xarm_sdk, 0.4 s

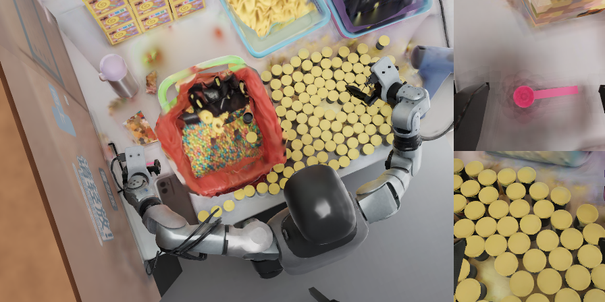R 303 -270 170, 70 34 -62, 38 -92 -8, 82. L 302 352 33, 52 -12 -84, -21 -98 1, 69. Camera 84 178 1325, 13 -5 -99, -34 -94 0
right.set_servo_cartesian([303.5, -269.5, 170.2, -172.7, -51.3, 16.8])
right.set_gripper_position(850)
left.set_servo_cartesian([302.0, 351.6, 32.9, 179.5, -32.3, -12.1])
left.set_gripper_position(712)

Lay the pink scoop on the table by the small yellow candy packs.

right.set_servo_cartesian([303.5, -269.6, 170.4, -172.7, -51.4, 16.8])
left.set_servo_cartesian([292.5, 353.3, 55.3, 179.6, -31.4, -12.6])
left.set_gripper_position(718)
